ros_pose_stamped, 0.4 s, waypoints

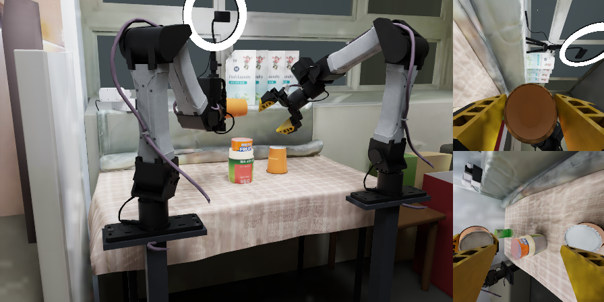R 352 -131 186, 43 67 -61, 4 -69 -73, 94. L 348 54 226, 91 -40 -1, 2 1 100, 69. Camera -745 411 353, 92 -33 -22, -33 -94 0
right_pose: {position: {x: 0.3525, y: -0.1314, z: 0.1858}, orientation: {x: -0.894, y: 0.071, z: -0.209, w: 0.389}}
right_gripper: {position: 0.0935}
left_pose: {position: {x: 0.3475, y: 0.0545, z: 0.2259}, orientation: {x: 0.593, y: 0.394, z: 0.378, w: 0.592}}
left_gripper: {position: 0.0689}

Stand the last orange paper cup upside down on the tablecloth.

right_pose: {position: {x: 0.3402, y: -0.1219, z: 0.2124}, orientation: {x: -0.809, y: 0.115, z: -0.172, w: 0.550}}
right_gripper: {position: 0.0936}
left_pose: {position: {x: 0.3474, y: 0.0546, z: 0.2258}, orientation: {x: 0.593, y: 0.394, z: 0.377, w: 0.593}}
left_gripper: {position: 0.0681}
